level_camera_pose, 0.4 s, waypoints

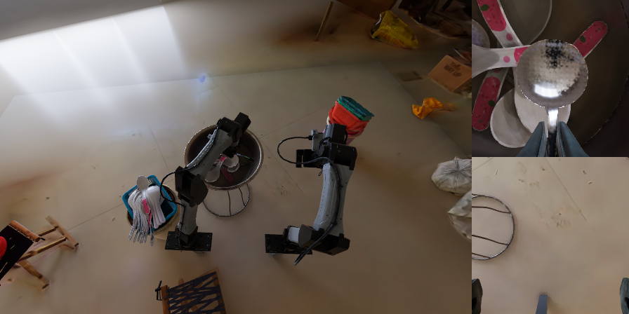R 298 670 397, 2 89 45, 100 0 -4, 98. L -27 768 504, -8 96 25, 52 -18 84, 10. Camera 1352, 0 85 52, 100 0 0
R574668349502589545600500496098 L493692376492596525552482584010

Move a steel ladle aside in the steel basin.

L507688364521596516537477590000
